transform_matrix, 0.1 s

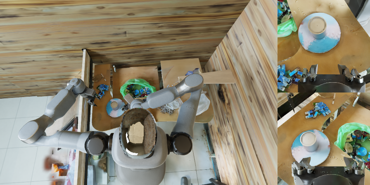R 318 113 156, 34 35 -87, 71 -70 0, 86. L 335 348 125, -6 -20 -98, -96 29 0, 54. Camera -50 -11 1258, 39 2 -92, 1 -100 -2
right matrix: 0.614 0.711 0.341 0.318 0.619 -0.703 0.351 0.113 0.490 -0.004 -0.872 0.156; gripper: 0.086
left matrix: -0.287 -0.956 -0.059 0.335 -0.936 0.293 -0.197 0.348 0.205 -0.001 -0.979 0.125; gripper: 0.054

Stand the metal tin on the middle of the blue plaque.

right matrix: 0.613 0.714 0.340 0.317 0.620 -0.701 0.353 0.107 0.490 -0.006 -0.872 0.160
left matrix: -0.288 -0.956 -0.061 0.335 -0.935 0.294 -0.197 0.348 0.206 0.000 -0.979 0.125; gripper: 0.055
